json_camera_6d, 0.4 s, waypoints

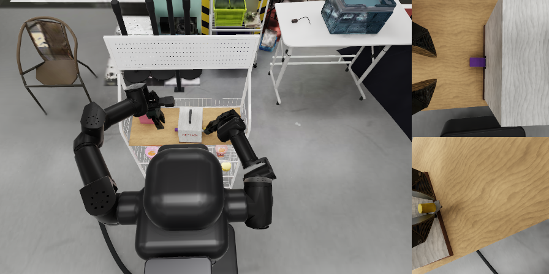R 2 -44 1431, -57 20 80, -45 74 -50, 21. L -239 -69 1384, 20 50 84, -2 86 -51, 32. Camera 1268, 2 -50 -87
{"right": {"position": [0.002, -0.044, 1.431], "rotation": [0.689, 0.645, 0.330, -0.451, 0.738, -0.501], "gripper": 0.021}, "left": {"position": [-0.239, -0.069, 1.384], "rotation": [0.979, -0.088, -0.184, -0.017, 0.863, -0.506], "gripper": 0.032}}

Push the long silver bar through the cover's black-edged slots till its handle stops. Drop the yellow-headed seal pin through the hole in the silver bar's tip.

{"right": {"position": [0.022, -0.049, 1.394], "rotation": [0.688, 0.645, 0.332, -0.451, 0.739, -0.500], "gripper": 0.021}, "left": {"position": [-0.239, -0.069, 1.384], "rotation": [0.979, -0.088, -0.183, -0.017, 0.863, -0.505], "gripper": 0.032}}
